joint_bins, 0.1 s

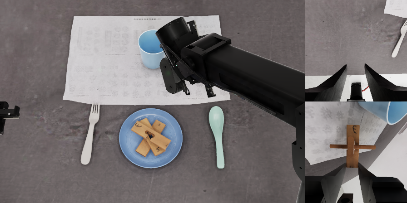R joints 33 112 80 -33 39 -75, 433 -156 86, 61 -35 -71, 79 27 55, 27. L joints 0 80 67 -77 0 0, 226 305 127, 0 -1 -100, 0 -100 1, 40. Camera -7 -15 712, 45 -1 -89, -1 -100 1

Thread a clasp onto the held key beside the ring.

128 128 128 128 128 128 0 128 128 128 128 128 128 117
